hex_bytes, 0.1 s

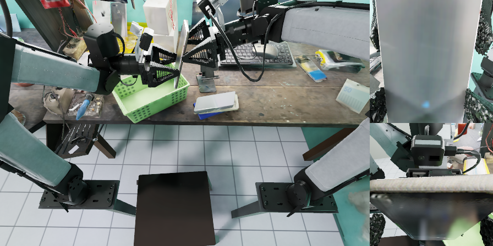R 3 294 397, -96 27 -7, -2 17 98, 94. L -28 343 392, 100 3 2, 2 -17 -98, 75. Camera 548, 0 86 51, 100 0 0

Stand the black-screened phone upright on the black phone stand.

8037FE80E7F58047FC00080080080080080080050B
